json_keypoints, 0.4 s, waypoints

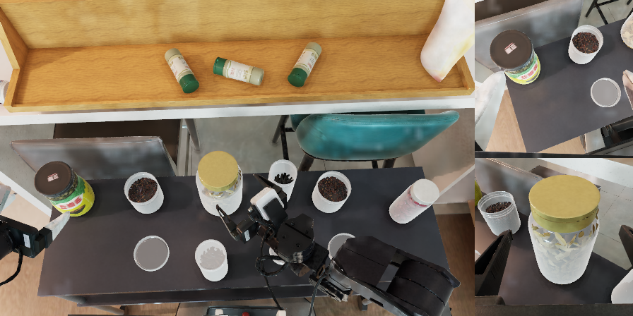R 295 21 30, 74 64 -19, 66 -75 0, 100. L 226 366 138, 78 -24 -58, -29 -96 0, 99. Camera 6 15 776, 45 1 -89, 2 -100 -1
{"right": {"points": [206.7, -56.5, 52.8, 256.2, 65.9, 29.7, 334.7, -24.2, 29.7]}, "left": {"points": [132.4, 394.1, 206.9, 209.1, 308.8, 137.7, 243.6, 422.8, 137.9]}}

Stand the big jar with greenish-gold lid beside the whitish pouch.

{"right": {"points": [259.1, -13.2, 38.2, 309.0, 109.0, 13.6, 387.6, 17.3, 14.0]}, "left": {"points": [132.4, 394.1, 207.0, 209.0, 308.4, 137.8, 243.8, 423.4, 138.1]}}
